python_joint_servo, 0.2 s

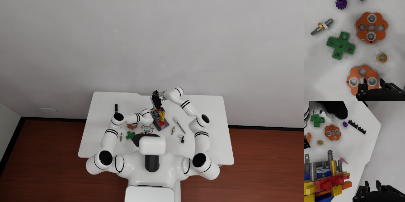R joints 71 101 75 55 58 -66 98, 533 8 241, 42 40 -82, 73 39 56, 23. L joints -77 -110 -19 -50 -83 60 60, 327 61 25, 1 3 -100, 85 -52 -1, 38. Camera -157 -18 1373, 50 3 -87, 4 -100 -2
right.servo_j([1.235, 1.755, 1.310, 0.959, 1.010, -1.150, 1.702])
right.gripper.move(0.023)
left.servo_j([-1.344, -1.922, -0.339, -0.874, -1.455, 1.052, 1.039])
left.gripper.move(0.038)

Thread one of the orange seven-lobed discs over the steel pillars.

left.servo_j([-1.334, -1.945, -0.335, -0.836, -1.453, 1.038, 1.059])
left.gripper.move(0.037)
